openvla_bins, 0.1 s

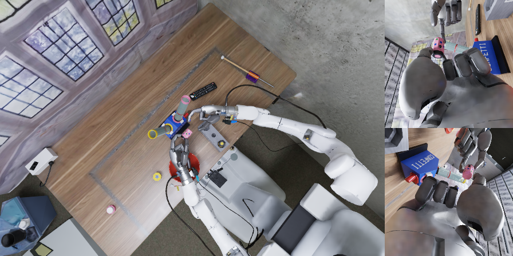R 13 -13 946, -66 75 -7, 73 62 -27, 55, tips -55 -128 238, -51 -196 238, -17 -140 135, 2 -140 134, 18 -144 125. L -38 47 930, 48 -86 -17, -64 -47 61, 29, tips -60 146 228, -59 185 228, -28 144 137, -6 147 132, 11 152 128. Camera 1123, 0 -17 -98

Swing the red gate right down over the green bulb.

127 129 127 125 127 128 157 128 128 128 128 128 128 128 128 128 128 128 128 128 128 128 128 128 128 128 128 128 0 128 128 128 128 128 128 128 128 128 128 128 128 128 128 128
